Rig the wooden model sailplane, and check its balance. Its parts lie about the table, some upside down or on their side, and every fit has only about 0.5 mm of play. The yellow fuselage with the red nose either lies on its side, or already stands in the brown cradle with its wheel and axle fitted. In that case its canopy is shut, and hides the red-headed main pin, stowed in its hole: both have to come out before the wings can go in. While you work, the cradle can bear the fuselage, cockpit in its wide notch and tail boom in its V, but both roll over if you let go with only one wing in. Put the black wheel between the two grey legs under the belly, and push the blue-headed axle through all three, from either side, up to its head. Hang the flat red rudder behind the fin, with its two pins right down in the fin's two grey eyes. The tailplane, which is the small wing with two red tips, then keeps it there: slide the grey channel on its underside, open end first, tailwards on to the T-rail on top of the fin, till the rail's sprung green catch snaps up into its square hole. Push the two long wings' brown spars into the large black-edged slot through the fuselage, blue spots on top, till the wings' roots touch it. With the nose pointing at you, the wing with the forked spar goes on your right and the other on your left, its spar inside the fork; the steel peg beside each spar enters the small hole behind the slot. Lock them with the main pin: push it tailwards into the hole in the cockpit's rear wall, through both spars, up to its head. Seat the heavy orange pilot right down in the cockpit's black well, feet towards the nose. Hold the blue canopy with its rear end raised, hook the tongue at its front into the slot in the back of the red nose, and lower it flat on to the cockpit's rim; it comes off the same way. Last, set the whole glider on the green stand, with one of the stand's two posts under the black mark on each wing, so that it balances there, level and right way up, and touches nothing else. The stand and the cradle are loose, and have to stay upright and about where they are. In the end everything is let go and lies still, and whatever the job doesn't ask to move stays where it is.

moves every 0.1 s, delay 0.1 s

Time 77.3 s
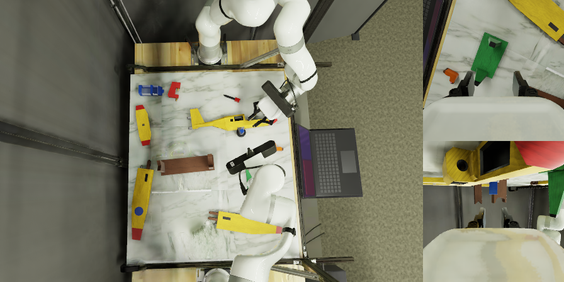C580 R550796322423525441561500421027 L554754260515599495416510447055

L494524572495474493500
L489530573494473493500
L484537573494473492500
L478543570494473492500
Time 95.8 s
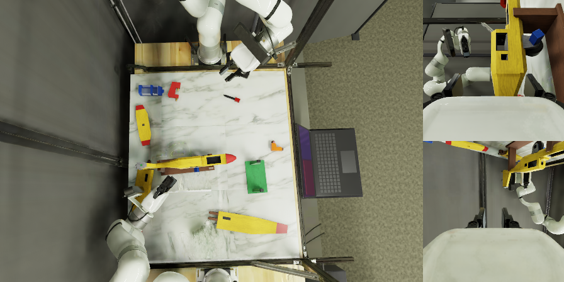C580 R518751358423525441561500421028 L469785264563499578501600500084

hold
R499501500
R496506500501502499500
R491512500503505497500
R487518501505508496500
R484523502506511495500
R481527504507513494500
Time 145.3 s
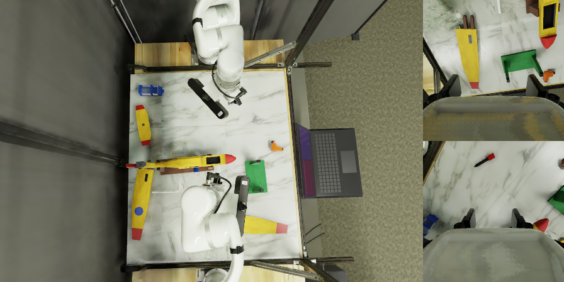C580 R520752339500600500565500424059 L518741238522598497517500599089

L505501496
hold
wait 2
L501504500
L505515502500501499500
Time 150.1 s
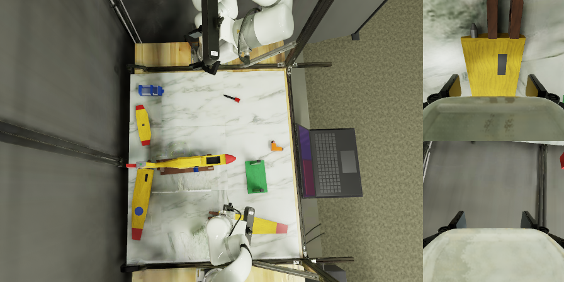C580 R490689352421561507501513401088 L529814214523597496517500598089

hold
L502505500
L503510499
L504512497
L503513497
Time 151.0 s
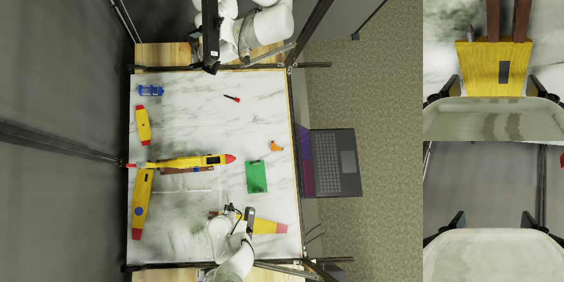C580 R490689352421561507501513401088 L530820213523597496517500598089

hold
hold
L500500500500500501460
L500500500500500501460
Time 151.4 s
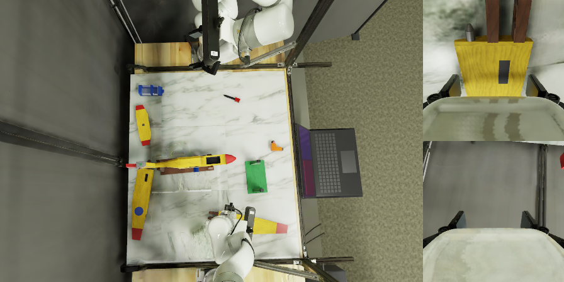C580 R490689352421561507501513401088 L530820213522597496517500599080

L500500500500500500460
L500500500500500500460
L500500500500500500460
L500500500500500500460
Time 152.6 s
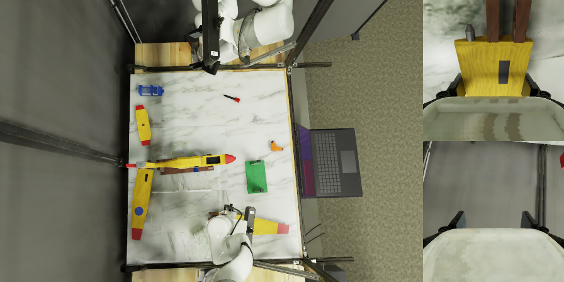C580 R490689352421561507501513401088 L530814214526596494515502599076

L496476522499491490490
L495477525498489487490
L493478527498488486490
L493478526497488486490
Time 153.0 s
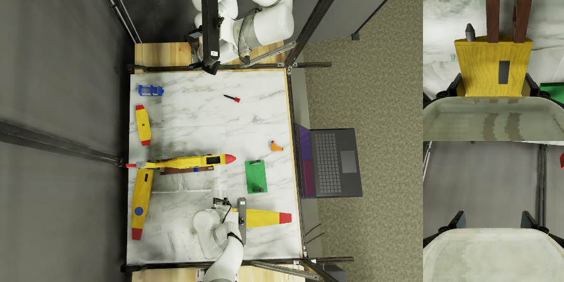C580 R490689352421561507501513401088 L529805222544589496500504600076

L492478526497488486490
L492478527497489486490
L492479526497489486490
L492479526497488486490
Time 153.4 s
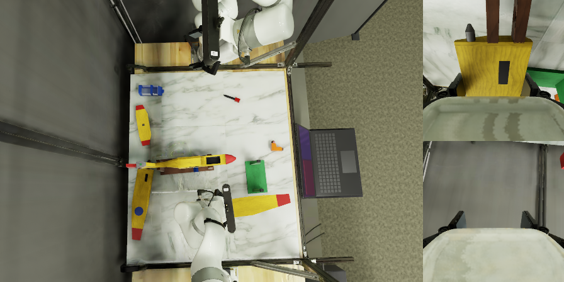C580 R490689352421561507501513401088 L527796232563577501485511598076

L492479525497488486490
L492479525497488487490
L492479525497489487490
L493479525497489486490
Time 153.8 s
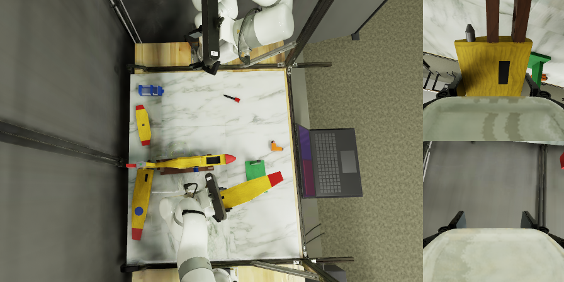C580 R490689352421561507501513401088 L525787242577563510471521594076

L492479525497488486490
L492479524497489486490
L492479523496489486490
L492480524496489486490
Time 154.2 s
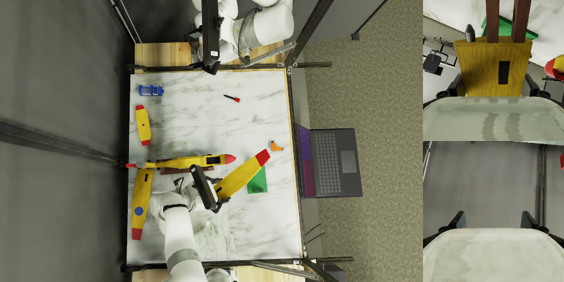C580 R490689352421561507501513401088 L522777252586546521461533586076

L493480524497489486490
L493480523497489486490
L493480522497489486490
L493480522497489486490
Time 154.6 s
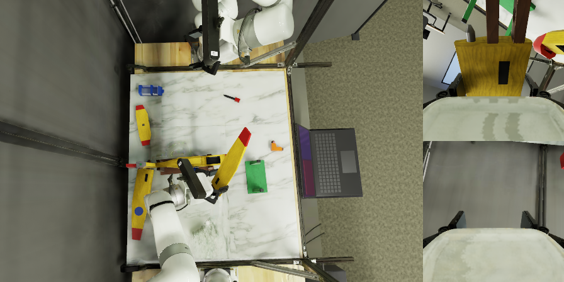C580 R490689352421561507501513401088 L519768263590527535456546577076

L493480522496489486490
L493479523496489486490
L494479522497489486490
L494480522497489486490
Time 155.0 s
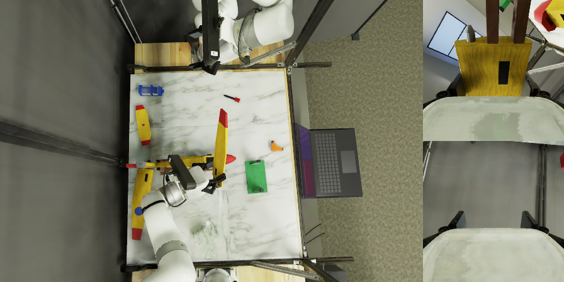C580 R490689352421561507501513401088 L516759273586510550455560566076

L495483518497491488490
L497486515497493489490
L498490511498495492490
L499494507499497496490
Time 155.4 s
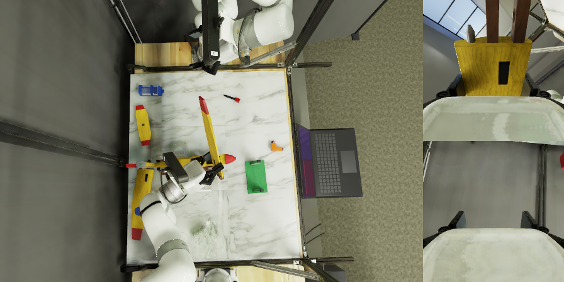C580 R490689352421561507501513401088 L514753280580499559458570558076

L500496503
hold
hold
hold
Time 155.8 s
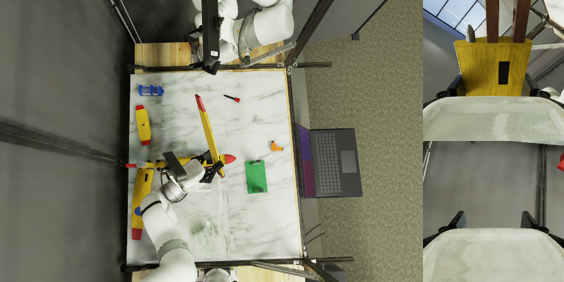C580 R490689352421561507501513401088 L514752281580498560458570557076

hold
R500500499499500501500
R501502494497501502500
R502505488496503505500
R503507483494504508500
R505510477492505510500
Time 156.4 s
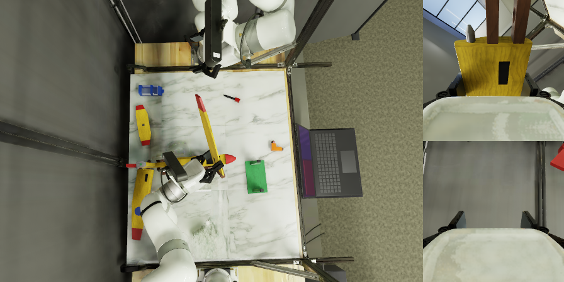C580 R491690347417556506497505400088 L514752281580498560458570557076

R506512473490505512500
R508515469489504514500
R509518467488503515500
R510521464486501516500
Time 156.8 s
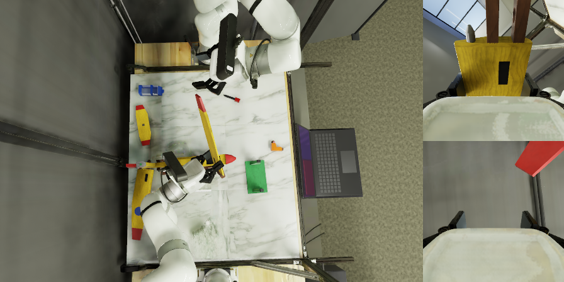C580 R494696334408539503490485402088 L514752281580498560458570557076

R512524463485499516500
R513527463485498515500
R514530462485496515500
R516533463485494514500
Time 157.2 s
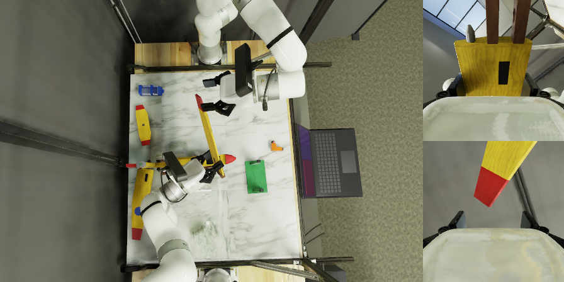C580 R499705318402517493499458409088 L514752281580498560458570557076

R517537465485492513500
R516538467486491512500
R516540470488490510500
R516541473489488508500
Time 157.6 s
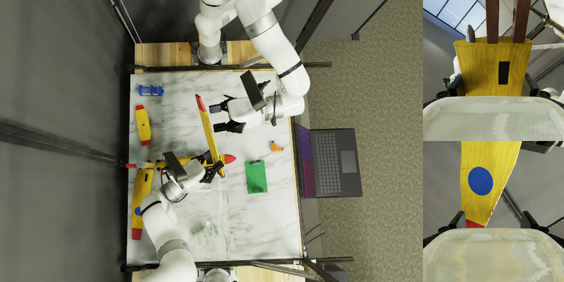C580 R506720304402497478519440423088 L514752281580498560458570557076

R515541477490488507500
R513539481492489505500
R512536484494489504500
R510531488495491503500
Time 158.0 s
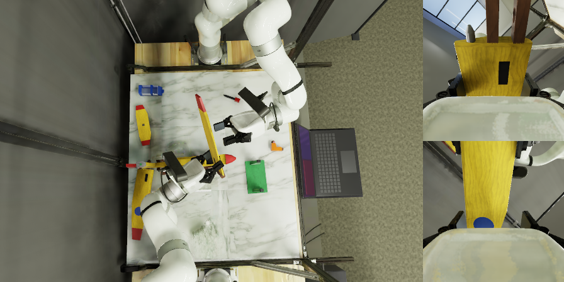C580 R512736294408486463536431437088 L514752281580498560458570557076

R507527491496493502500
R506520493497494501500
R503512497499496500500
R501505499
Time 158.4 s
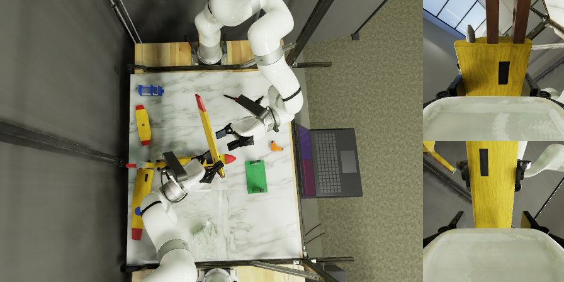C580 R514744292412483456542429443088 L514752281580498560458570557076

hold
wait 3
R498499499
R495498498
R493497497
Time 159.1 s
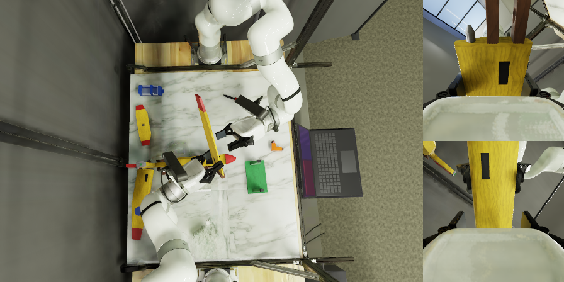C580 R513744291412483455542429444088 L514752281580498560458570557076

R492498497
R493498497501500501500
R494498497
R494499498
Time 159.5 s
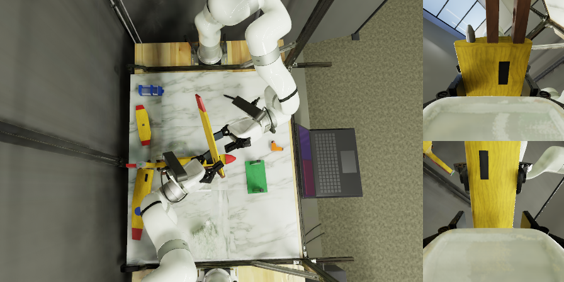C580 R511743290412483455543430443088 L514752281580498560458570557076

R494499498
R495499498
R496499498
R496499498
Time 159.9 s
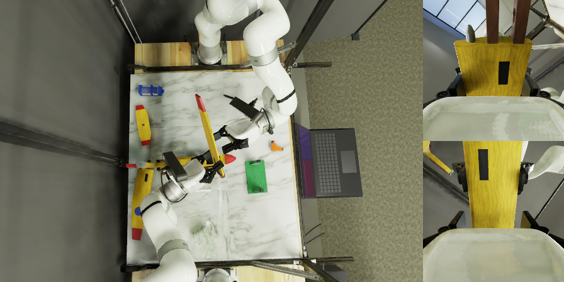C580 R509743289412483455543430443088 L514752281580498560458570557076

R496499498
R496499499
R496500499
R496500498
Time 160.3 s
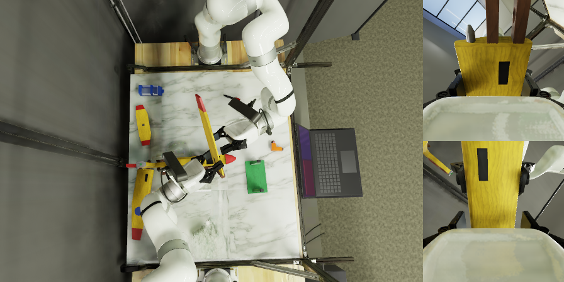C580 R507742288412483455543430443088 L514752281580498560458570557076

R496499498
R496499498
R496499499
R496500499
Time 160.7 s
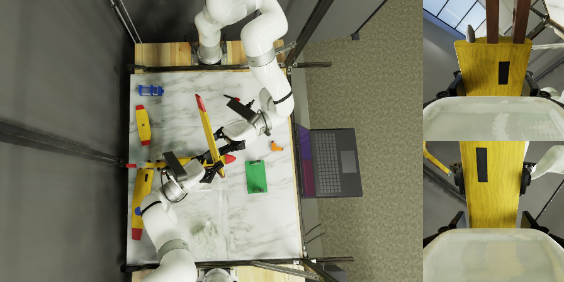C580 R506742287412483455543430443088 L514752281580498560458570557076

R497499498
R498500499
hold
hold
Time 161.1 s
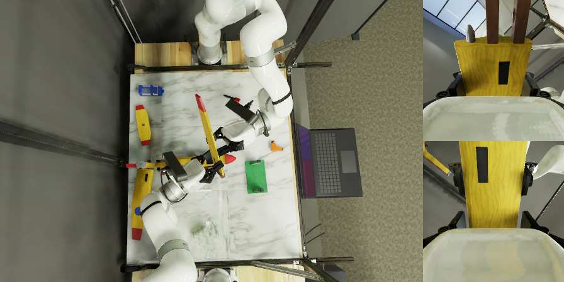C580 R505742287412483455543430443088 L514752281580498560458570557076

hold
R500500500500500500460
R500500500500500500460
R500500500500500500460
R500499500500500500460
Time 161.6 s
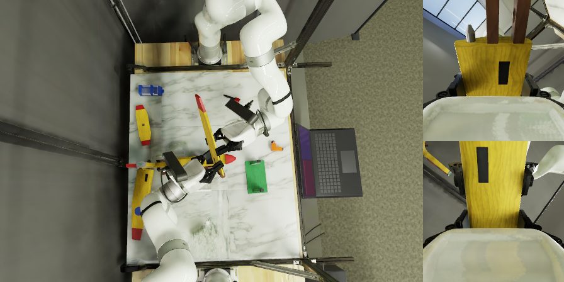C580 R505742287412483455543430443076 L514752280580498560458570557076

R500499500500500500460
R500500500500500500460
hold
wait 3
L500501500500500500514
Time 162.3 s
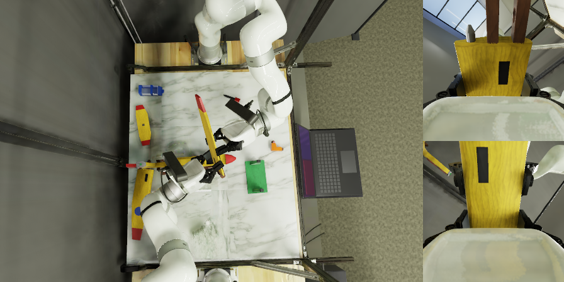C580 R505742287412483455543430443076 L514752280580498560458570557076

L500501500500500500514
L500500500500500499512
hold
hold
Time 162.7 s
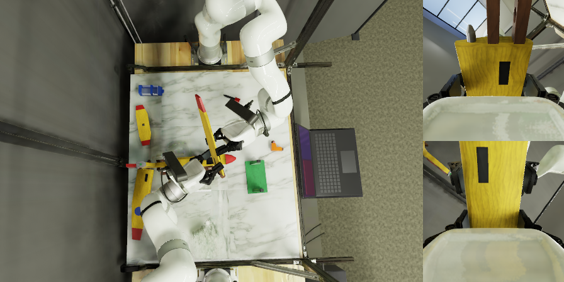C580 R505742287412483455543430443076 L514752280580498560459571558089

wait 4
L498500499
L497500498
L493500495
L490499492
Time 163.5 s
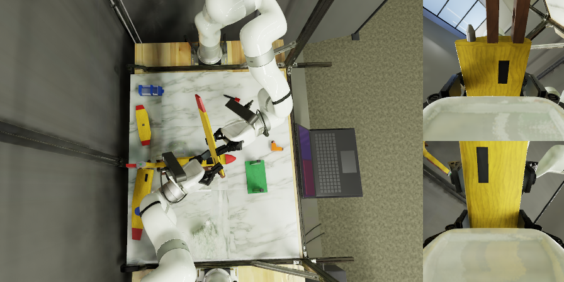C580 R505742287412483455543430443076 L513752279580498560459571558089

L491498493
L492495494
L492492493
L491490493
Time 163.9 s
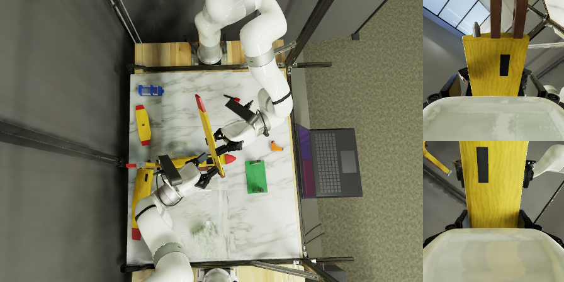C580 R505742287412483455543430443076 L509750276580498560459571557089

L492491493500500501500
L496489493499501502500
L499486494499502502500
L500485495500503502500
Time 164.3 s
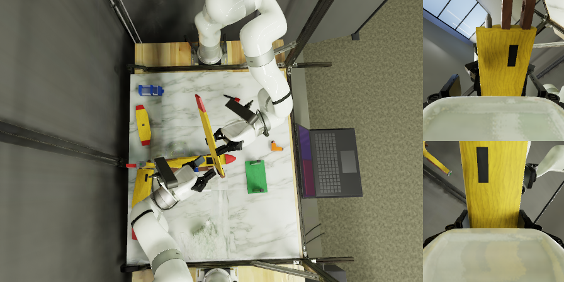C580 R505742287412483455543430443076 L507746274581500559459571557089

L500486495499503502500
L500486496
R488490507503505496490 L508475493498506504475
R475481515506509492490 L517466490495510506475
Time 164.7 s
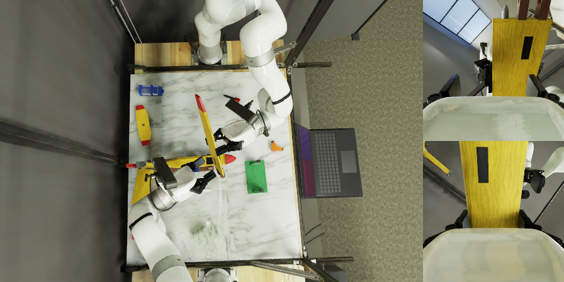C580 R503742288411486457540431439076 L509740271584504554461573556083

R471472517505509490490 L521458491496512508482
R471474518506509490490 L523459490495513508500
R471474518506510490490 L520463492496511507500
R472474518505510490490 L517467494497509507500
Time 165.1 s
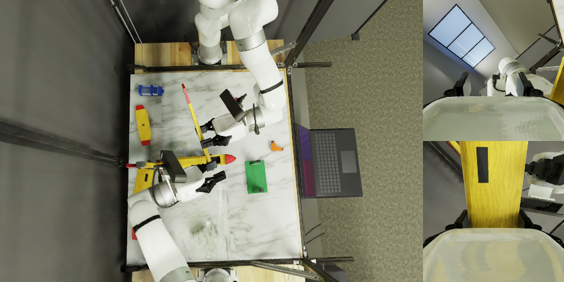C580 R490732296405503470520434428076 L518725266591517537463574556065

R484484509502505494490 L510481497498505504500
R496493502 L504491499
L502498499500501500500
L502497499
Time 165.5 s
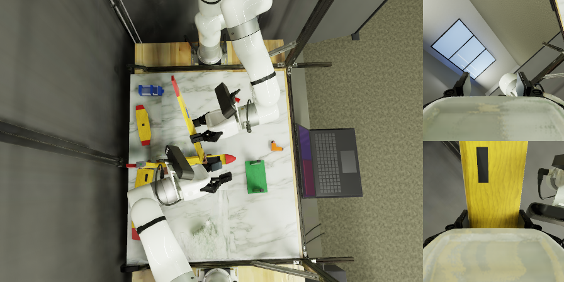C580 R486728298404509475513434426076 L520720265592521533463574557065

L502497500500501501500
L502498499
L502497499500501501500
L502497499
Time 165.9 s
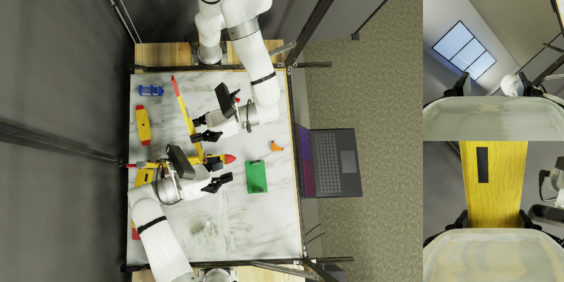C580 R487728298404509475513434426076 L521719265592522532463574557065

L502497499500501501500
L502497499
L501497500
hold
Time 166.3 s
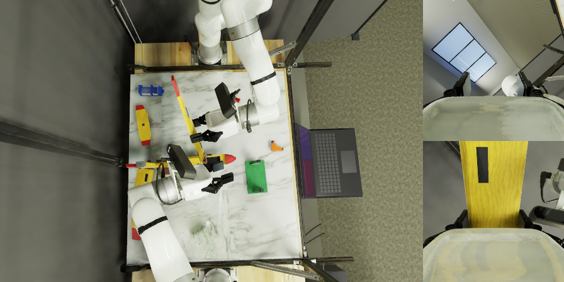C580 R487728298404509475513434426076 L521718265592523531463574557065

hold
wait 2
R498503501500501499490
R493513505502502496490
R486525510505505492490
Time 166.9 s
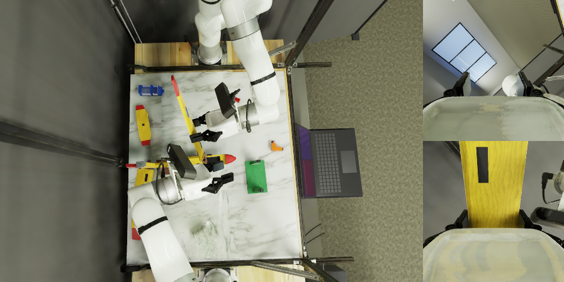C580 R486730299404512476511435425076 L521718265592523531463573557065

R480536517506507488490
R478545522507509484490
R478551528507511480490
R481555532506513478490
